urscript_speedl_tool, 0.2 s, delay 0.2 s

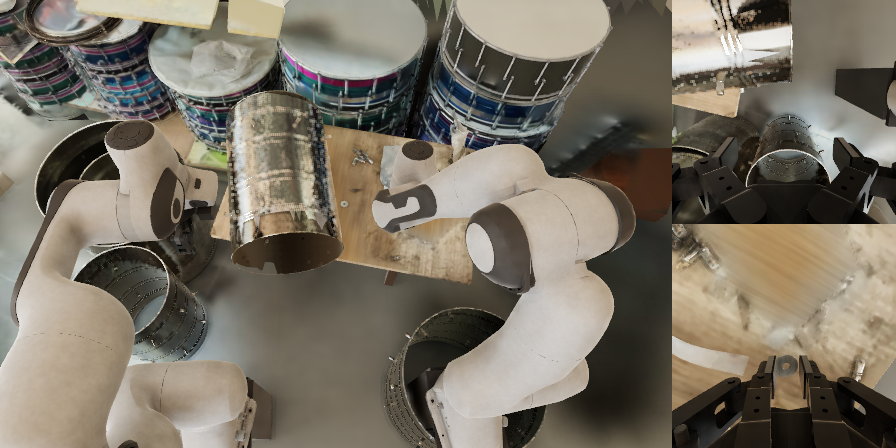R 190 1059 568, 1 100 -1, 30 -1 -96, 20. L -299 807 408, 0 100 2, 5 2 -100, 85. Camera 1123, 1 88 47, 100 -1 0

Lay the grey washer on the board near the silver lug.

speedl(in_tool([0.000, 0.000, 0.000, 0.00, 0.00, 0.00]), a=5) # right
rq_move(254) # right
speedl(in_tool([0.000, 0.000, 0.000, 0.00, 0.00, 0.00]), a=5) # left
rq_move(0) # left
